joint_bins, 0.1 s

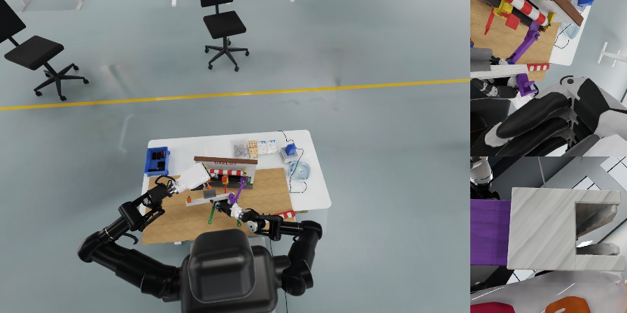R joints 43 -21 18 112 12 -36 6, 332 88 307, 18 90 39, 75 13 -64, 22, tips -25 122 188, -26 166 195, -32 130 140, -50 131 137, -69 135 136. L joints -63 59 -37 -116 89 -1 -7, 357 56 477, 14 -64 -75, 32 -69 65, 29, tips 25 122 190, 26 172 195, 33 132 138, 50 134 137, 68 137 134. Camera 8 -25 1314, 49 -1 -87, -2 -100 0

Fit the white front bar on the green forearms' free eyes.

129 128 128 128 128 128 128 0 128 128 128 128 128 128 128 128 128 128 128 128 128 128 128 128 128 128 128 128 128 128 90 128 128 128 128 128 128 128 128 128 128 128 128 128 128 128
